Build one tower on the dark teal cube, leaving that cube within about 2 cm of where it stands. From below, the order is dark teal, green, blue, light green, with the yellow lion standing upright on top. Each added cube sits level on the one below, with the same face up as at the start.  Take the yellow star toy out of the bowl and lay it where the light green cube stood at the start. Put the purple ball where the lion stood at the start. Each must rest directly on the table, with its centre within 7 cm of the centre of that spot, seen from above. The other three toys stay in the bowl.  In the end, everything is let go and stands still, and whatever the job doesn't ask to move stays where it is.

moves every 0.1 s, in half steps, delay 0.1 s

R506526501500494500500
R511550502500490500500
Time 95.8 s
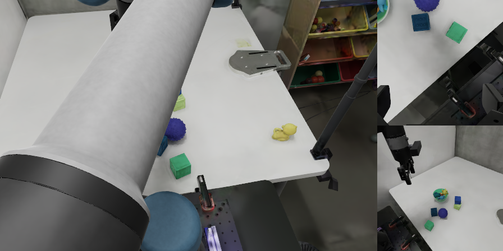C550 R481605381500600504584502446085

R521602502500476500500
R530646503497462500500
R537682503497446500500
R541706502496434498500
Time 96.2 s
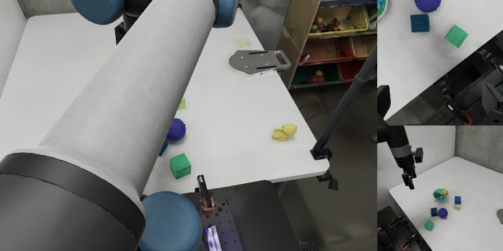C550 R483615381500600504589502454085

R546720501496422498500
R544728500496414498500
R546730498496410498500
R545732497496408498500
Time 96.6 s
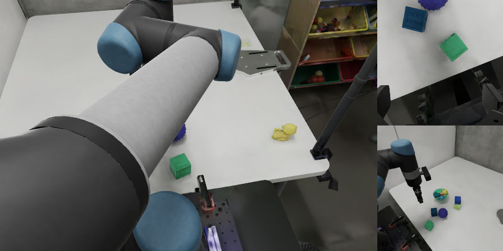C550 R489640383500600503599501483085

R545732497494412499500
R544732495494414499500
R538720494496426501500
R535706494497436500500
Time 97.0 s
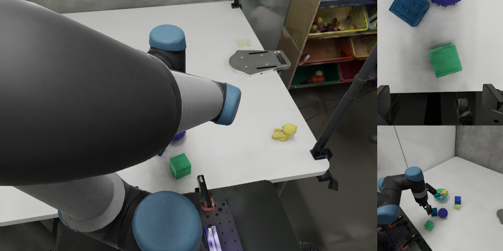C550 R495668384500600501598500520085

R526666491497452500500
R518632491497466500500
R510588490497478500500
R504554492498488501500
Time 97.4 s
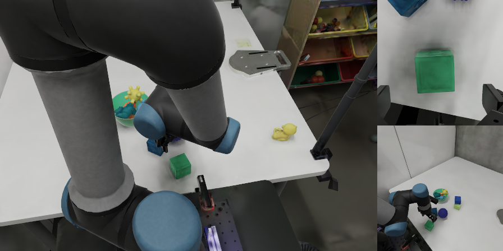C550 R499689384500600501591500541085

R501530492498494501500
R500516493
R497508492
R497506492
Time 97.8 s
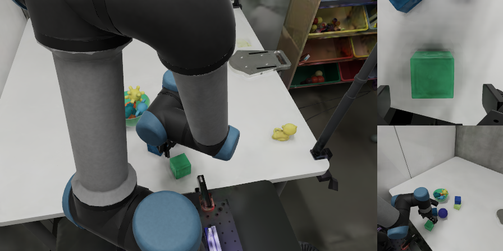C550 R499693384500600500589500545085

R498504494
R498502494
hold
hold
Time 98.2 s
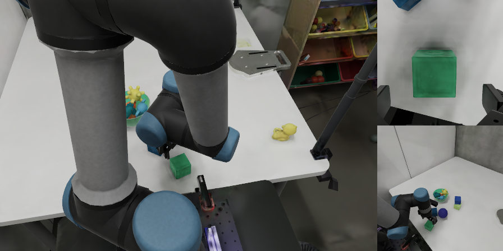C550 R499694383499600500589500545085

hold
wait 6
R498526501
R497552500500502500500
R497584500
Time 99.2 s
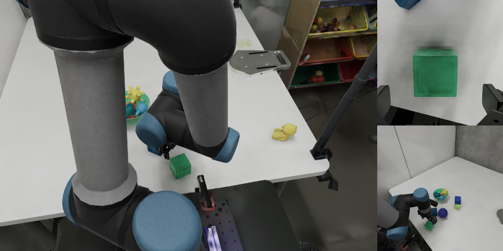C550 R499694383499600500589501545085

R495610496
R495606496
R496596495
R496574495
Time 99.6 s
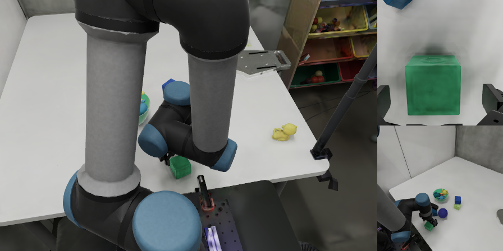C550 R499705383500600500590500544085

R496554495
R498534497500502500460
R499520498500502500460
R499510498500502500460
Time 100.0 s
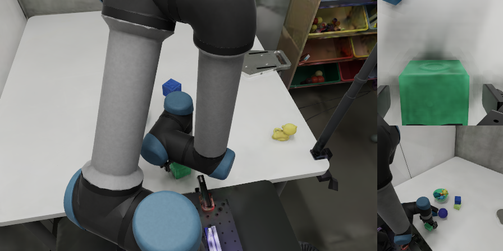C550 R499712383499600500590500544085

R499504498
R499502498500500500460
R499500498500500500460
R499500498500500500460
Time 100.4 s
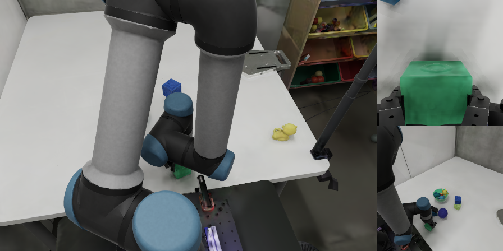C550 R499713383500600500590500543045

R499500498500500500460
R499500498500500500460
hold
R497476500
R497452502
R485420516500470500490
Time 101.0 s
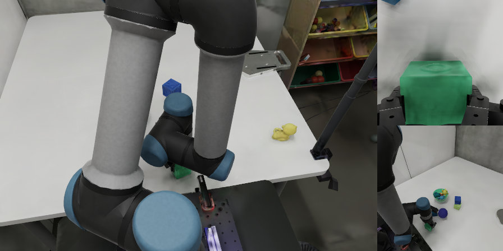C550 R499712383500600500590500543045

R473394530500442500490
R458390548500414500490
R446394562500396500490
R424406589502398499490
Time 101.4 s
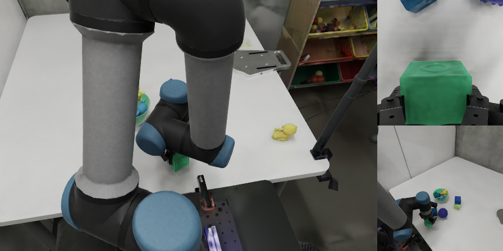C550 R496702385499600500580501560044

R405416610502406499490
R400454616503432500490
R397488616503456500490
R422518590502476499490
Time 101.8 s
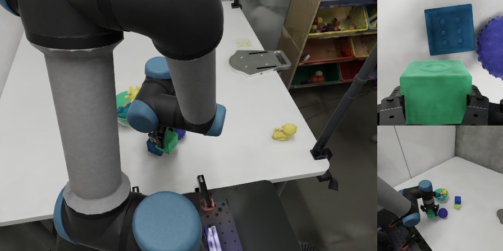C550 R486693397499600500552501585044

R446540562500488500490
R467540537
R485536521
R494524512
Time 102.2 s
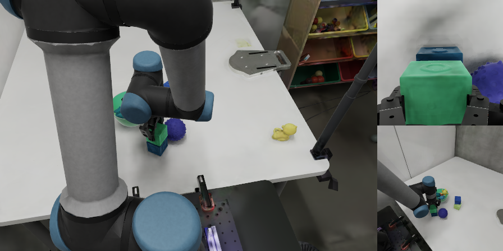C550 R478697405499600499545501589045

R498514507
R499506506
R499500506
R499498506
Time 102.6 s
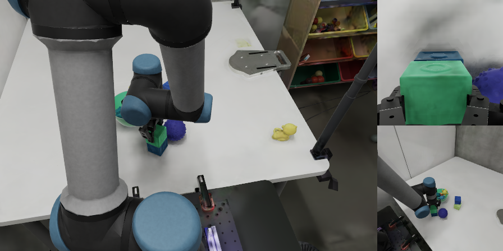C550 R477699406499600499545501589045

R499498506
R501498504
R501498504
hold
hold
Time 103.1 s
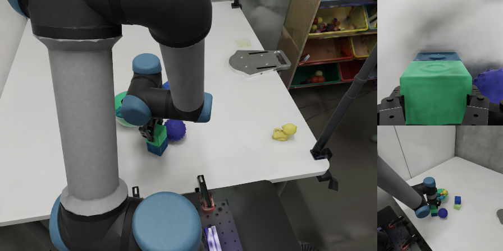C550 R477699406499600500545501589045

hold
hold
hold
R500502497500500500540
R499504498500500500540
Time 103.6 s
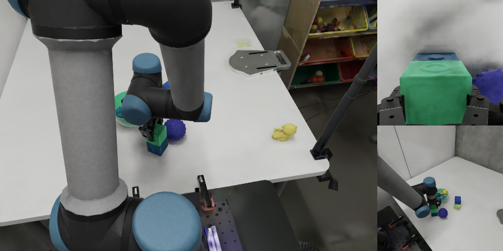C550 R477699407499600500545501589045

R500504500500500500540
R499506498500500500540
R500504497500500500533
R500504497500500500518
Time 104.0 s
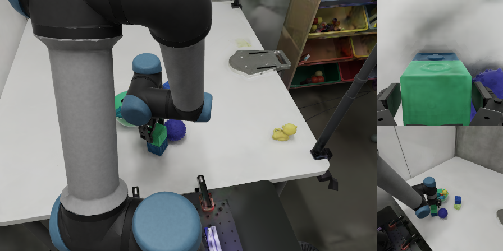C550 R477699407499600500545500589074

hold
hold
hold
hold
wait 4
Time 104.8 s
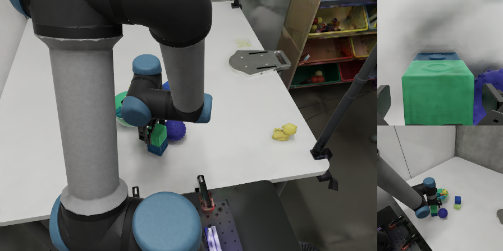C550 R477700406499600500545500589084

R501474502
R501448502
R504408522
R509374543502504499500
R519368593502510499500
R529372633502514499500
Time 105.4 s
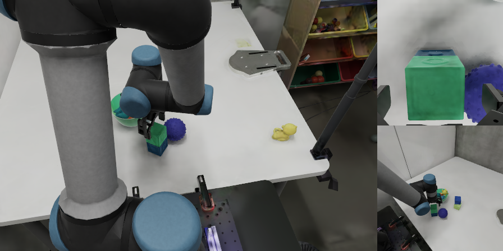C550 R478691408499600499545501589084

R537398671502520499500
R543420697502522499500
R547448712502524499500
R547472719500526500500
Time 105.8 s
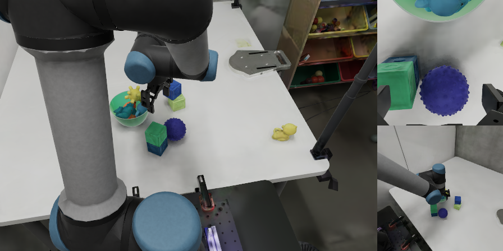C550 R482679426500600500552500586084

R546496707500524500500
R542514695500522500500
R534526654500516500500
R526534615500512500500
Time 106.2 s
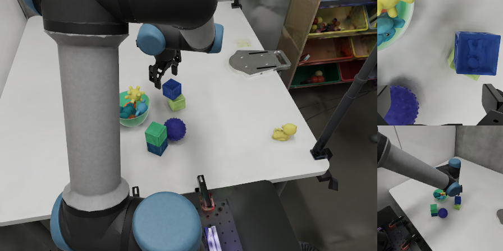C550 R487677451500600500560501580084

R516526573500506500500
R509518543
R505510524
R502504513
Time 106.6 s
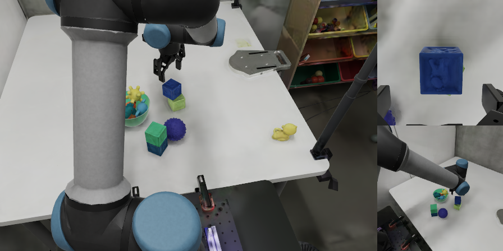C550 R489681461500600499562501578084

R500500507
R501498504
hold
hold
